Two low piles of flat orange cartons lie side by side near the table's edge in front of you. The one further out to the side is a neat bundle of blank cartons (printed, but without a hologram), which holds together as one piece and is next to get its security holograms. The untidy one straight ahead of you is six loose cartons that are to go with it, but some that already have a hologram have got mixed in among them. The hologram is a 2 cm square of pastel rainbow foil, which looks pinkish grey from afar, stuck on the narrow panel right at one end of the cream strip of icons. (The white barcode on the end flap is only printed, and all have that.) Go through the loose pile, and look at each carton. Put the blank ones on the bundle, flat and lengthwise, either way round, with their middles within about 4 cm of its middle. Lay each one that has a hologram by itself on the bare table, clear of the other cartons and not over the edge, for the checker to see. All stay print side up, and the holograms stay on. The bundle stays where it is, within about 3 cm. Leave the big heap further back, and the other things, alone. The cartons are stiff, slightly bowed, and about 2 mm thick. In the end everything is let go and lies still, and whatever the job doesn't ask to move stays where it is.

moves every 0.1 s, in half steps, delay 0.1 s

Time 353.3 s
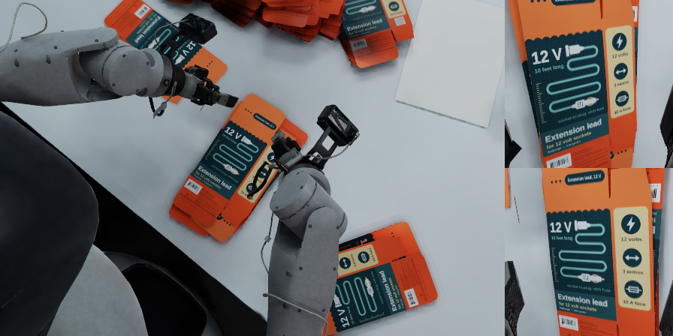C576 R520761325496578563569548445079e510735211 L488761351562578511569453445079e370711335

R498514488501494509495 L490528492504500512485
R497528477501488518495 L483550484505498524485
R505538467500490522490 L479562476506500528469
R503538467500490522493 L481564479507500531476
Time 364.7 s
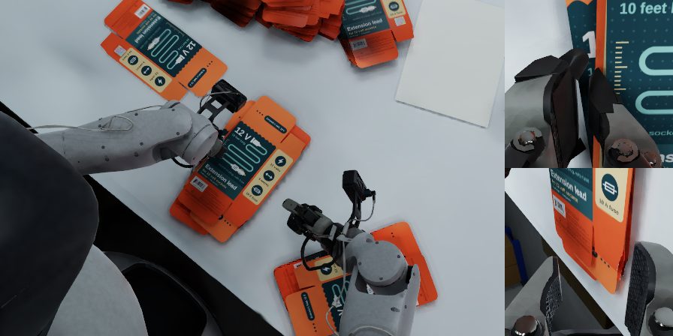C576 R519786300437553556543584468036e530721199 L483802339515597521578501437000e397731309

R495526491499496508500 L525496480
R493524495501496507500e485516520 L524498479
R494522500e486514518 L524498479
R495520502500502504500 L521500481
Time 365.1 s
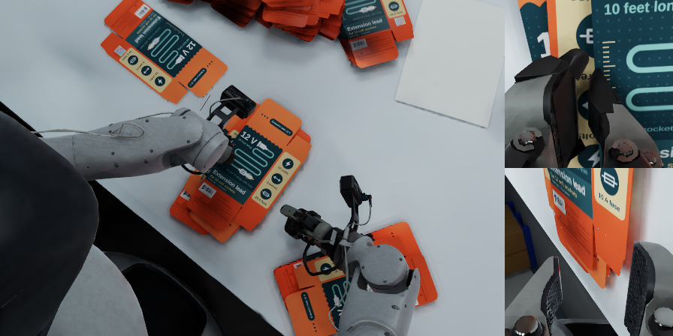C576 R517790299432550554540587469036e528723202 L487801336516596521578501437000e400731308

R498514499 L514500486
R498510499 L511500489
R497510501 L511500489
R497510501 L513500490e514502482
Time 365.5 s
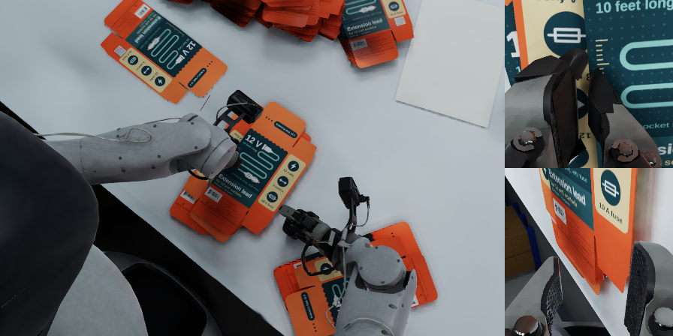C576 R517793299432549555538587469036e527725204 L491801333516596521578501437000e404731306

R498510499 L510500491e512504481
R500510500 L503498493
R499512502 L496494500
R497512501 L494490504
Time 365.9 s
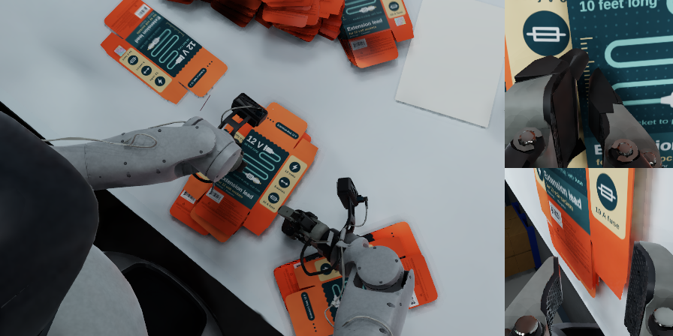C576 R516795299432549554538587469036e526725205 L493800331516596521578501437000e406731304

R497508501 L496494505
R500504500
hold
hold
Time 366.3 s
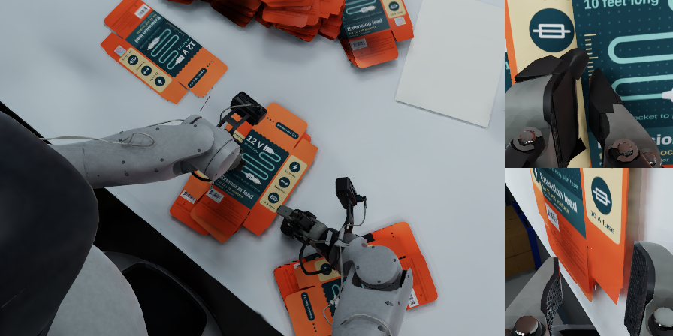C576 R516796300432549554538587469036e526725207 L492799331516596521578501437000e404731304

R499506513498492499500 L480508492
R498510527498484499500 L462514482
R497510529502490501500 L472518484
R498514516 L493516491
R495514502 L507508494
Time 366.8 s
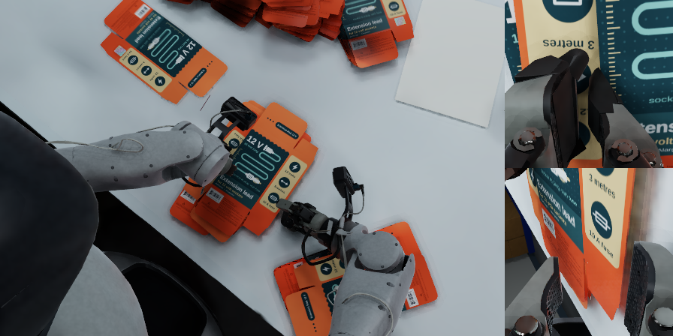C576 R516798303428549550540587472036e525725216 L488801329515596522578502437000e400733303

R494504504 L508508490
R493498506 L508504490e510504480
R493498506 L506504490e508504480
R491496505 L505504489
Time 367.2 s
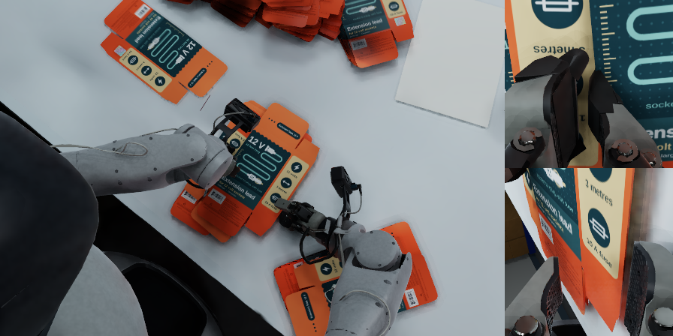C576 R515799304428549550540587472036e524725217 L489802329516596522578502437000e402733301

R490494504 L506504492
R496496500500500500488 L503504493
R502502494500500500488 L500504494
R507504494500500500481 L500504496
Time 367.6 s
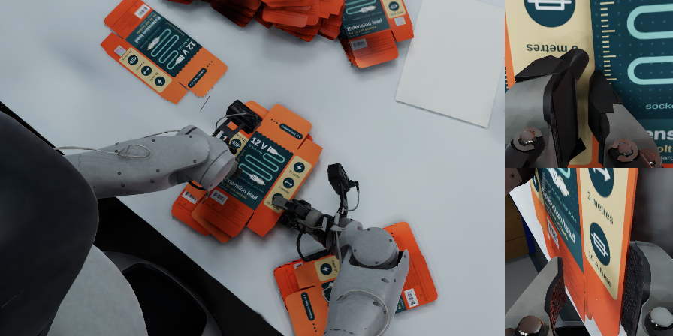C576 R513798305428549550540587472031e524725216 L490802328516596522578502437000e403733300

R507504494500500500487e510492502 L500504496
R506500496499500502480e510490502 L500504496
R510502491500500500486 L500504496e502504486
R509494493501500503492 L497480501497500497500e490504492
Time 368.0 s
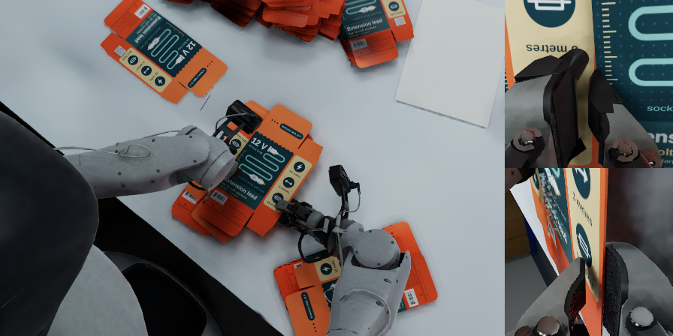C576 R514798304428548550539588472009e525724217 L490802328516596522578502437000e403733300

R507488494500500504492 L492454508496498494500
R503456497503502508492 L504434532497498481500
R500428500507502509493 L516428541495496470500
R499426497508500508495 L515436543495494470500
